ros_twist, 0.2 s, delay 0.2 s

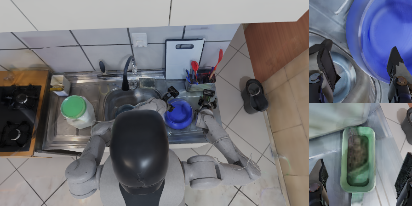R 441 -425 79, 76 -32 -56, -31 -94 11, 95. L 408 -161 99, 35 -40 -85, -75 -66 0, 65. Camera 43 -48 1237, 31 -1 -95, -4 -100 0

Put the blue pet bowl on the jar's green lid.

right_twist: {linear: {x: 0.000, y: 0.000, z: 0.000}, angular: {x: 0.00, y: 0.00, z: 0.00}}
right_gripper: {position: 0.096}
left_twist: {linear: {x: 0.033, y: -0.020, z: -0.136}, angular: {x: 0.32, y: 0.24, z: 0.04}}
left_gripper: {position: 0.066}
